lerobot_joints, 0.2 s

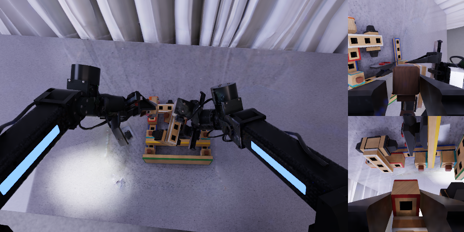R joints 18 110 69 -12 -39 -48, 397 -2 140, 23 76 -61, -97 22 -9, 31. L joints -6 106 76 -32 49 161, 409 82 201, 24 -77 -59, -10 -63 77, 36. Camera 150 -6 709, 42 3 -91, 2 -100 -2
{"right_j1.pos": 18.4, "right_j2.pos": 110.5, "right_j3.pos": 69.1, "right_j4.pos": -12.4, "right_j5.pos": -38.9, "right_j6.pos": -48.3, "right_grip.pos": 37, "left_j1.pos": -5.9, "left_j2.pos": 106.3, "left_j3.pos": 76.4, "left_j4.pos": -31.7, "left_j5.pos": 49.0, "left_j6.pos": 160.6, "left_grip.pos": 43}

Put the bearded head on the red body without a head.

{"right_j1.pos": 18.4, "right_j2.pos": 110.5, "right_j3.pos": 69.1, "right_j4.pos": -12.4, "right_j5.pos": -38.9, "right_j6.pos": -48.3, "right_grip.pos": 21, "left_j1.pos": -7.6, "left_j2.pos": 104.9, "left_j3.pos": 76.3, "left_j4.pos": -31.4, "left_j5.pos": 47.6, "left_j6.pos": 163.1, "left_grip.pos": 26}
